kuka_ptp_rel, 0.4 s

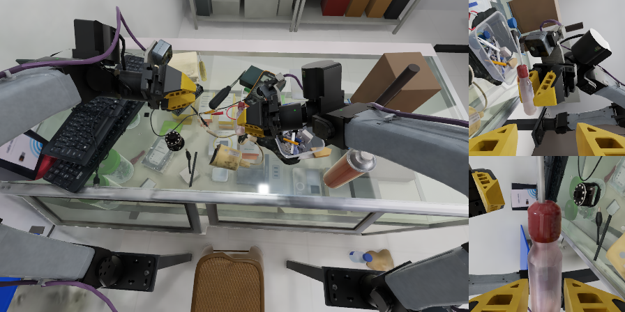R joints 25 105 65 4 -61 51, 337 7 181, -1 96 -29, 11 -29 -95, 21. L joints -4 98 73 -27 73 -24, 367 125 248, 11 -97 -23, -23 -25 94, 38. Camera 67 4 585, 42 4 -91, 6 -100 -2

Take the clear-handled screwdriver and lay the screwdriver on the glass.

R: PTP_REL {A1 1.54, A2 1.70, A3 -2.61, A4 15.39, A5 0.74, A6 9.41}
R: GRIP(15.5)
L: PTP_REL {A1 -1.55, A2 1.33, A3 -5.97, A4 24.98, A5 1.76, A6 -17.87}
L: GRIP(37.8)
